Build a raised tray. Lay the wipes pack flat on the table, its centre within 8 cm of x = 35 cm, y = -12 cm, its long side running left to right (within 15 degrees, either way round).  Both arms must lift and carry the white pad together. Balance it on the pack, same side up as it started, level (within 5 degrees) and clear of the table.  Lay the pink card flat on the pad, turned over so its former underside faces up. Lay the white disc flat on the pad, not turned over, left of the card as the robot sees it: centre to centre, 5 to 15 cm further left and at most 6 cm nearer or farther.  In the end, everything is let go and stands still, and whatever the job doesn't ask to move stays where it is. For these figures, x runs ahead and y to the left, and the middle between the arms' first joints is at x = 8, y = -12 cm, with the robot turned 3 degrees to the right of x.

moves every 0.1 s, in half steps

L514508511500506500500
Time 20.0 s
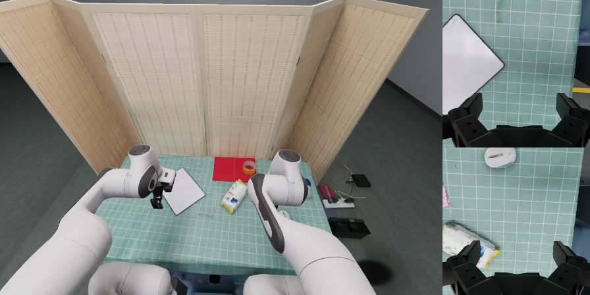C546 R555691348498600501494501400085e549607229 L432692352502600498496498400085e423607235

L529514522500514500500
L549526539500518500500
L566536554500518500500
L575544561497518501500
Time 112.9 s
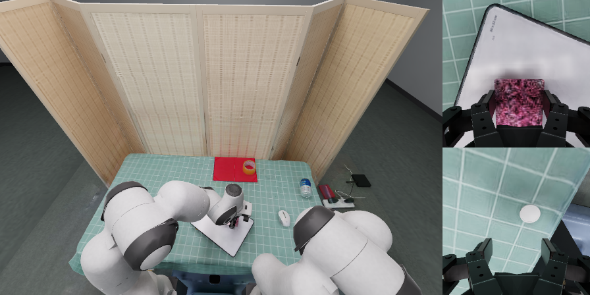C546 R606754308470595494521501402058e565601274 L518747348505600501478502402053e450606293

R531536476500494488500 L493518500497500512490
R527532479501494491500 L491514499498500511490
R520524482500494493500 L491510499499500509490
R518524485501494494500 L491508499498500508490
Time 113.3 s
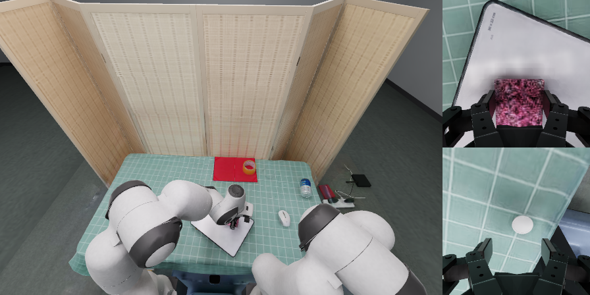C546 R609757306473596494522500402058e568601275 L518749348503600501478502403053e452607294

R517524487500496496500 L491508499499500506490
R515528486502496497500 L491508499
R515528486 L491510499
R514524488 L491508499
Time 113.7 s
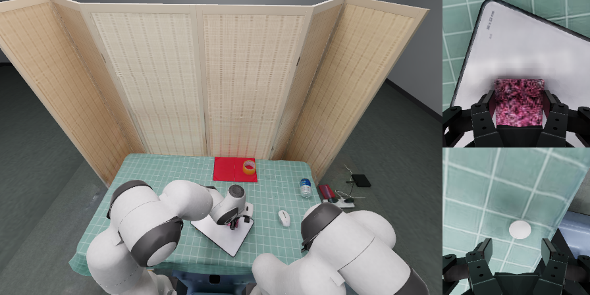C546 R610759305474596494522500402058e570602276 L518749348502600501478501403053e452607295

R512520491 L493506500
R513514494 L493504500
R513512494 L493504500
R512510496 L494502499
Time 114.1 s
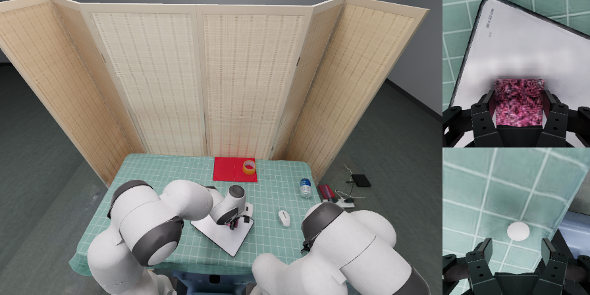C546 R610760305474596494522500402058e571603277 L518750348501600501478501403053e452607295

R512510496 L497502498
R510508495
R508506495
R505504499
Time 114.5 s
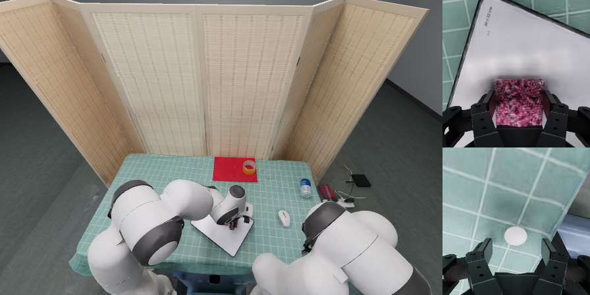C546 R611762304474597494523500403058e572603277 L517750348500600500478500403053e453607295

hold
hold
hold
hold
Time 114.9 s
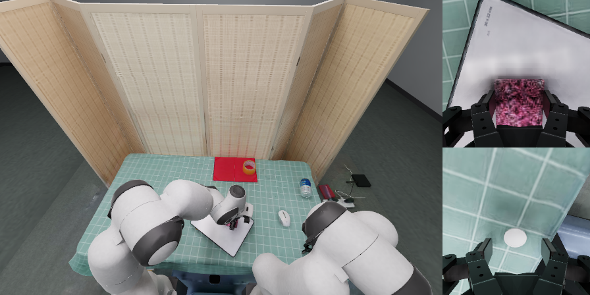C546 R611762304475597494524500403058e573603277 L517750348500600500478500403053e453607295

hold
hold
hold
R496500502498500499488 L498500499500500500515
R497500505498500499488 L498500499500500500515
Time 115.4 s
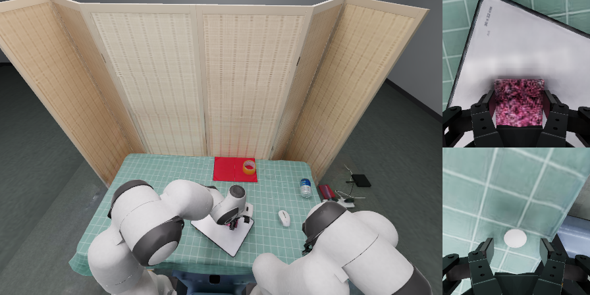C546 R611762304475597494524500403051e573603277 L517750348500600500478500403057e453607295

R497500505500500500482 L498500499500500500525
R496500507500502500490 L498500499500500500517
R496502507500502500492 L496482500500496500510
R496504507 L493464500
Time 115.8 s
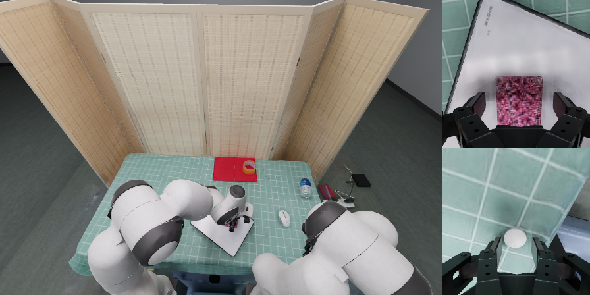C546 R611762304475597494524500403036e573603277 L517750348500600500478500402078e452607295

R496506507 L477438503500494500500
R496508507 L463416503501494498500
R498508508 L452402502499492497500
R498506508 L434404500499492497500
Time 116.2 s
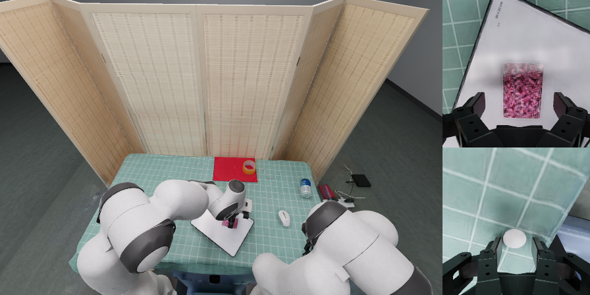C546 R611762304475597494524500403036e573603277 L515743350498600500481500402079e448605292

R498504508 L420412494499494497500
R498504508 L410422490499494495500
R498504508 L429444486
R498504508 L427452486499498495500
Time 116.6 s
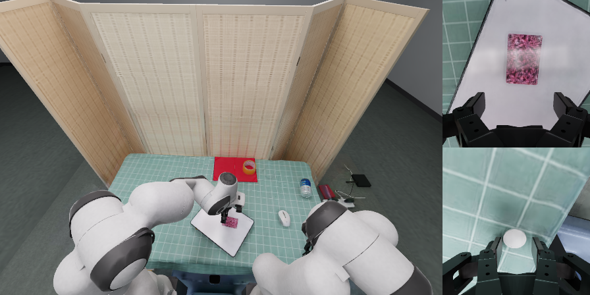C546 R611762304475597494524500403037e573603278 L504731352498600501485500401079e438601283

R498504508 L422454486
R498504508 L411452489499498495500
R498504508 L430460488
R498504508 L426460488499500495500
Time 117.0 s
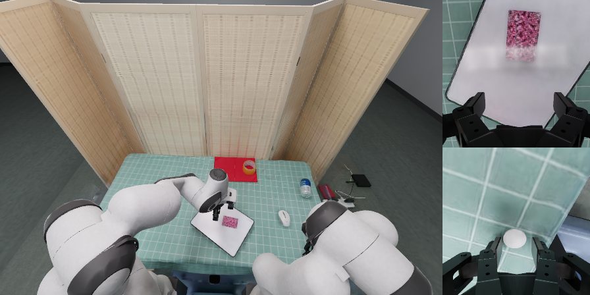C546 R611762304475597494524500403037e573603278 L494726353498600500488500401079e431599277

R498504508 L419460487499500495500
R498504508 L408458489
R498504508 L427466489
R498504508 L422468490501500494500
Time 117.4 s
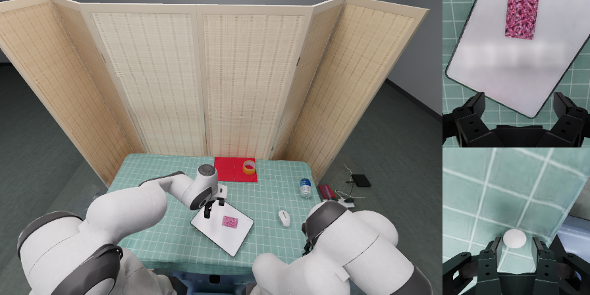C546 R611762304475597494524500403037e573603278 L484721354499600499490499401079e424599271

R498504508 L417468490
R498504508 L406468490502500497500
R498504508 L425474490
R498504508 L422472490504500498505
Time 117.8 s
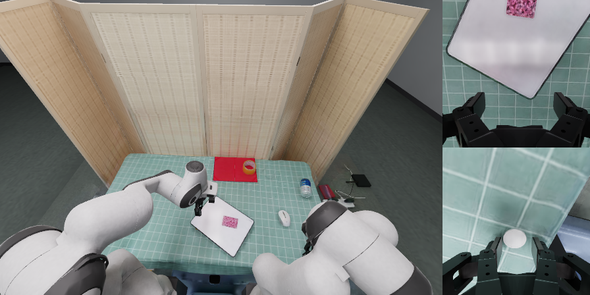C546 R611762304475597494524500403037e573603278 L473717355499600499493499400080e419600265

R498504508 L419474491504502498505
R498504508 L407472491502500497500
R498504508 L426478491
R498504508 L425478490
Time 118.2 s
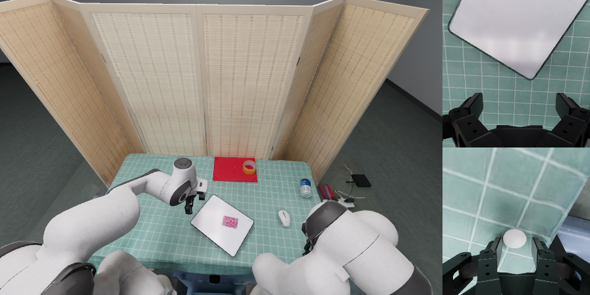C546 R611762304475597494524500403037e573603278 L462714356499600499495499400084e415601259

R498504508 L420478489502502497500
R498504508 L409478492
R498504508 L429482490
R498504508 L429482490504502498500
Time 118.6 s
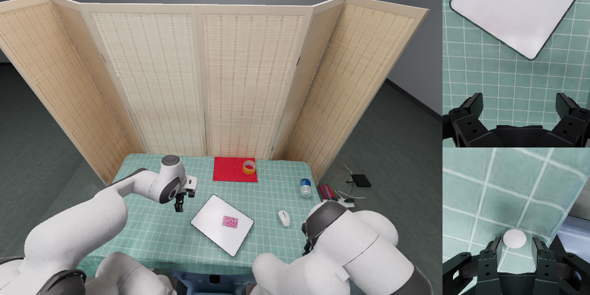C546 R611762304475597494524500403037e573603278 L451711357499600499496499400084e413602255

R498504508 L425484490504502498500
R498504508 L419484491504500498500
R498504508 L432486489
R498504508 L440488487
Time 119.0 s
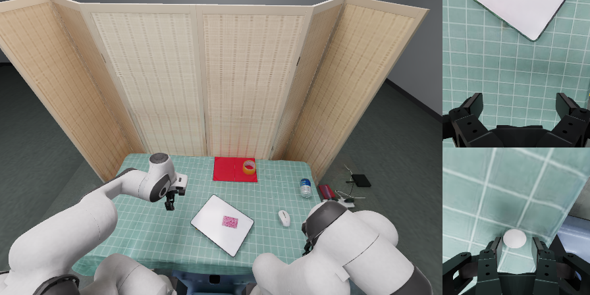C546 R611762304475597494524500403037e573603278 L439709358499600499499499400084e411603251

R498504508 L452490487
R498504508 L456492488502504497500
R498504508 L461494488
R498504508 L467494489
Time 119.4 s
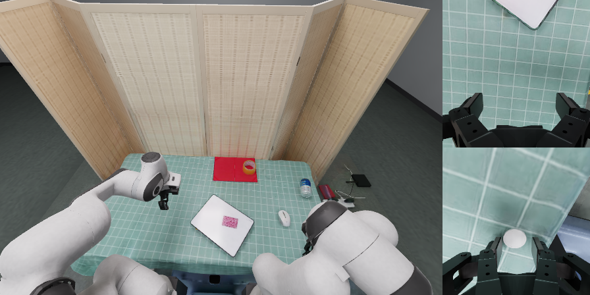C546 R611762304475597494524500403037e573603278 L433708358499600499500499400084e411604249

R498504508 L474494489
R498504508 L483494490
R498504508 L483492490
R498504508 L483492490
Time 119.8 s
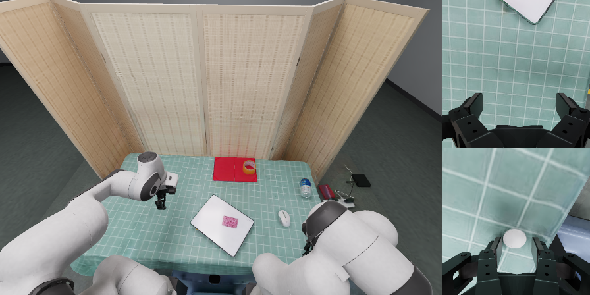C546 R611762304475597494524500403037e573603278 L430708358499600499500499400084e410604248

R498504508 L480492490
R498504508 L479492492
R498504508 L484492492
R498504508 L491492492
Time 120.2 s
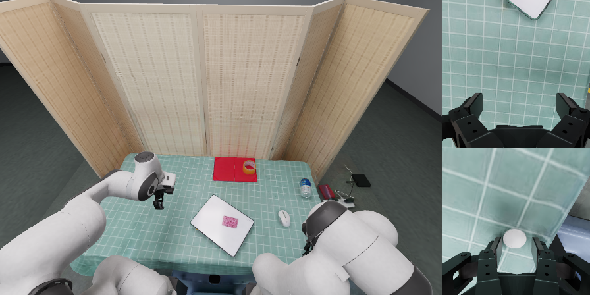C546 R611762304475597494524500403037e573603278 L427707358499600499500499400084e410604247

R498504508 L495492492
R498504508 L498494492
R498504508 L498494492
R498504508 L498494492
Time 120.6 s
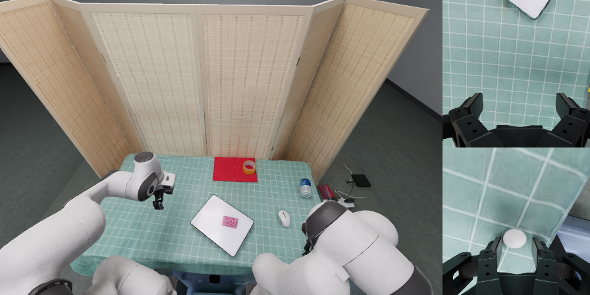C546 R611762304475597494524500403037e573603278 L427707358499600499500499400084e410604247

R498504508 L498494492
R498504508 L498496492
R498504508 L501500494
R498504508 L504504493
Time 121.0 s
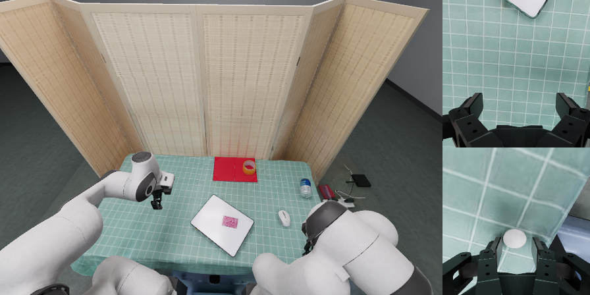C546 R611762304475597494524500403037e573603278 L426706358500600500498500400084e410605245

R498504508 L505506496
R498504508 L504504498
R498504508 L504502500
R498504508 L503500502
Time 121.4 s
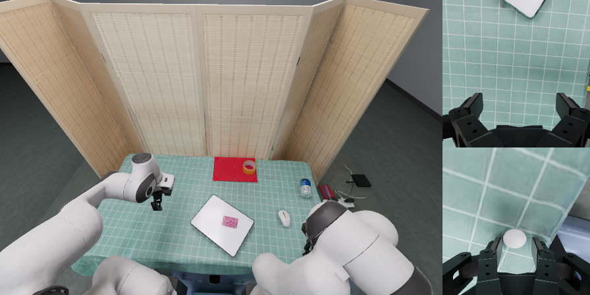C546 R611762304475597494524500403037e573603278 L427707357500600500497500400084e410605245

R498504508 L502500504
R498504508 L502500504
R498504508 L502500504
R498504508 L502500504
R498504508 L502500504
R498504508 L502500504
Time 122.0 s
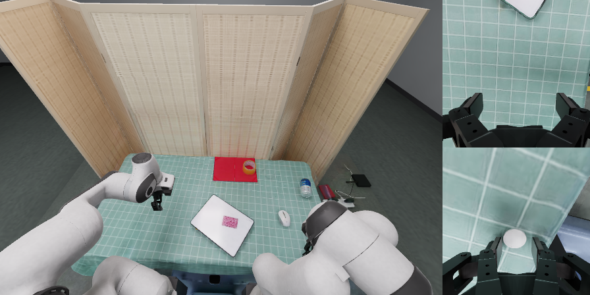C546 R611762304475597494524500403037e573603278 L427707357500600500497500400084e410605244

R498504508 L502500504
R498504508 L501500503
R498504508 L500500504
R498504508
R498504508
R498504508
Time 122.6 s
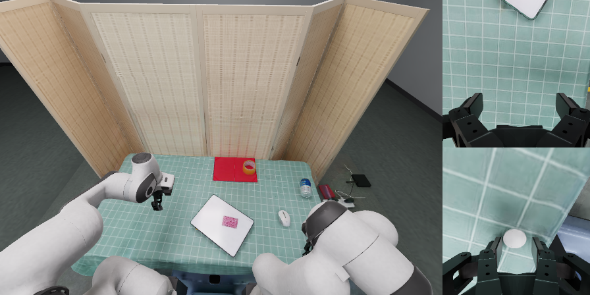C546 R611762304475597494524500403037e573603278 L427706357500600500498500400084e410605244

R498504508
R498504508
R498504508500502500494
R498504508500502500494
R499506506500502500495
R499506502
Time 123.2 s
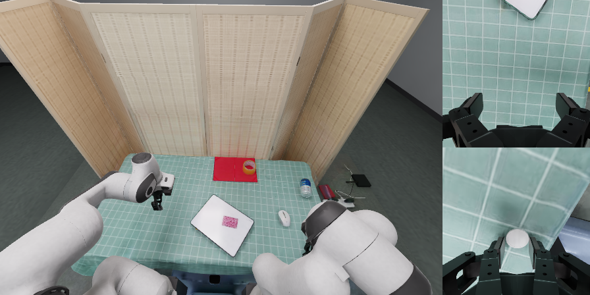C546 R611762305475597494525500403030e573603278 L427706357500600500498500400084e410605244

R499506502500504500485
R499506502500504500485
R500506500500504500486
R498506499500504500489
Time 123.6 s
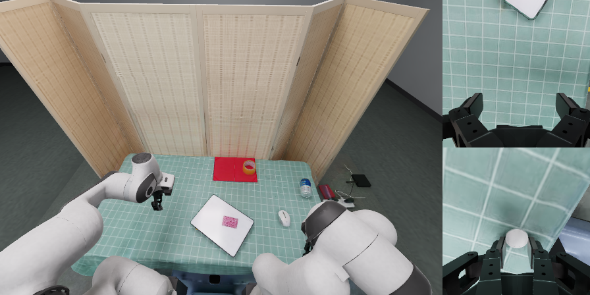C546 R611762305475597494525500403026e573603277 L427707357500600500498500400084e410605245

R498506499500504500489
R498506499500504500489
R498506499
R498506499
R498506499
R498506499
R498506499
R498506499
R498496499
R498486499
R498468499
R498448499
R492426516
R487406534
R462386559
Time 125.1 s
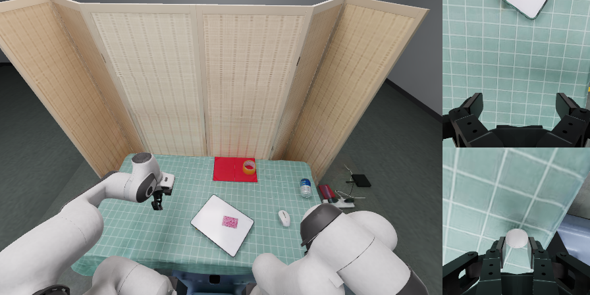C546 R612756307474596494524500403026e567601274 L427707357500600500498500400084e410605245

R438374577
R417386576
R408402568
R404418555
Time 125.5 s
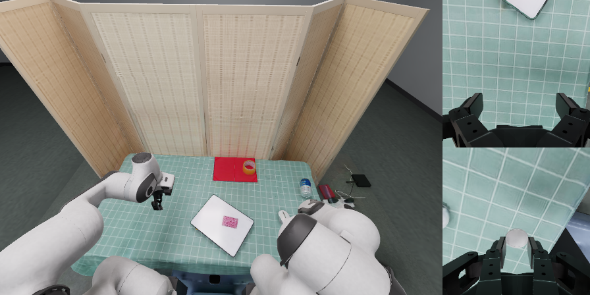C546 R605743318475597493525499403026e555599269 L427707357500600500498500400084e410605245

R422442533
R417454525
R411458524
R401458529
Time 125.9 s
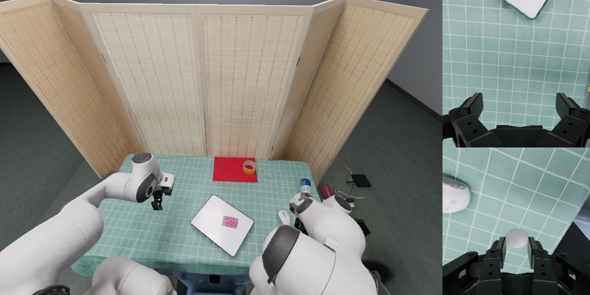C546 R594736325475597493525500403026e546599264 L427707357500600500498500400084e410605245

R414462523
R409464523
R406466521
R395466523
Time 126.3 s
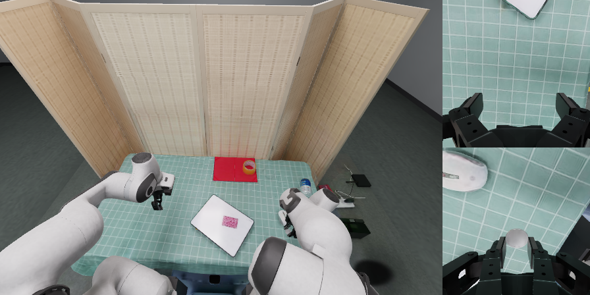C546 R585733330475597493525500403026e541600260 L427707357500600500498500400084e410605245

R412470515
R410474514
R406476513
R396476517
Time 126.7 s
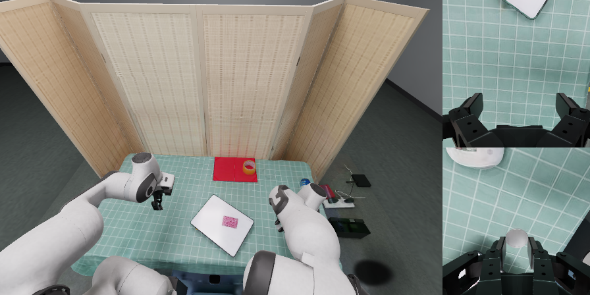C546 R573730335475597494525500403026e537600256 L427707357500600500498500400084e410605245

R412480510
R410482509
R407484507
R398484511
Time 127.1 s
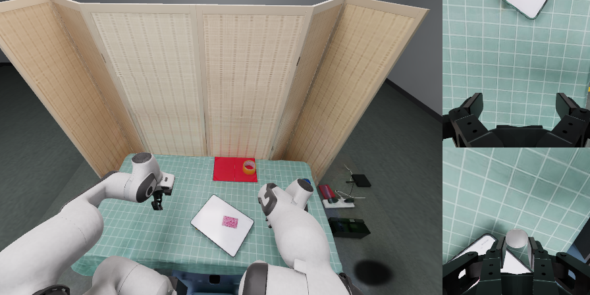C546 R561729339475597494525500403026e536601254 L427707357500600500498500400084e410605245

R414486504
R413488506
R409488511
R402490516
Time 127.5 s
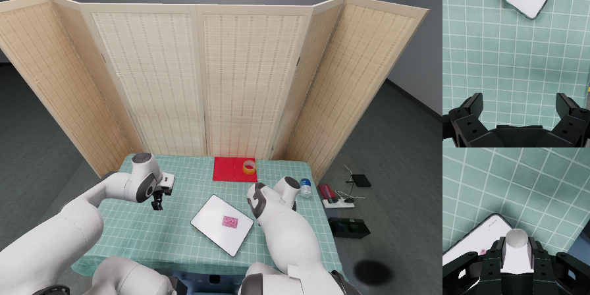C546 R549729342475597493525499403026e535601252 L427707357500600500498500400084e410605245

R419490514
R417492518e482506487
R413496520e486504496
R403500521
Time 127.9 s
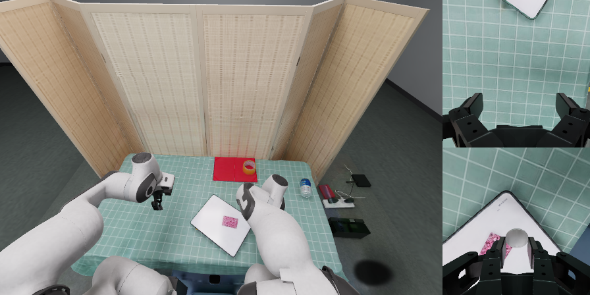C546 R537728344475597493525499403026e534602251 L427707357500600500498500400084e410605245

R419502519
R415506517
R412510519
R402514520
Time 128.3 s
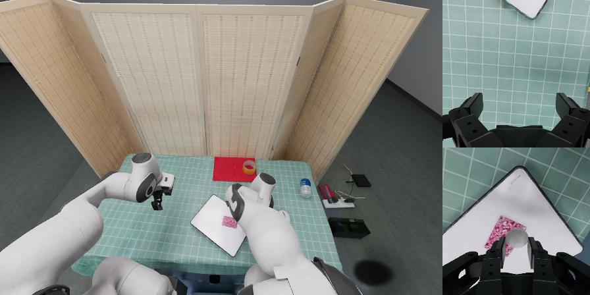C546 R528729346476597494525500403026e533602253 L427707357500600500498500400084e410605245

R415510517
R412514515
R409518515
R402522516
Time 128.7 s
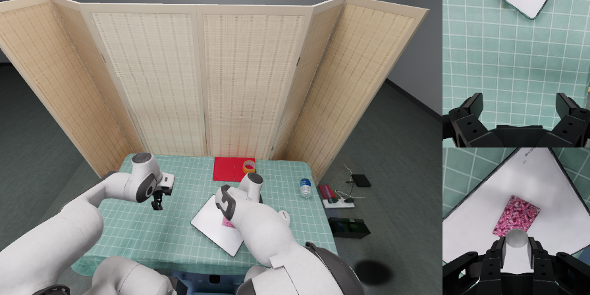C546 R516731349476597494525500403026e534601257 L427707357500600500498500400084e410605245

R417520511
R414526507
R414532507
R410538507
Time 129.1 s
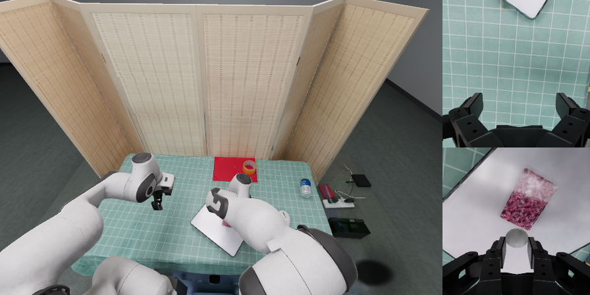C546 R505735351476597494525500403026e536600265 L427707357500600500498500400084e410605245

R422534502
R436538499
R451538496
R459538494
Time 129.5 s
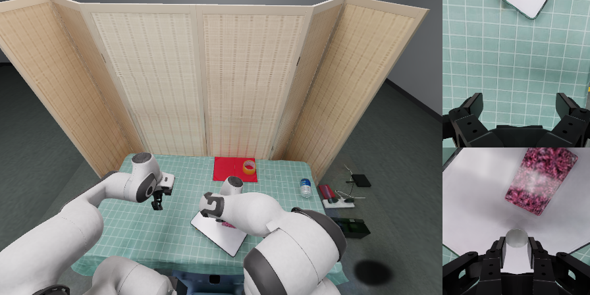C546 R494741351475597494524501403026e538601275 L427707357500600500498500400084e410605245

R465534493
R469528493
R474522493
R480514495
